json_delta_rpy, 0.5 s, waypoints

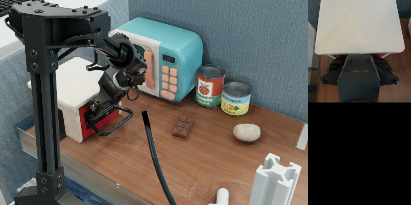R 278 179 71, 1 56 -83, 100 -2 0, 56. Camera -166 -294 532, 64 50 -58, 61 -79 0

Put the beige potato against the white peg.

{"arm": {"position": {"x": 9.0, "y": -24.2, "z": 9.3}, "rotation": {"roll": -5.3, "pitch": -0.7, "yaw": 5.9}}}
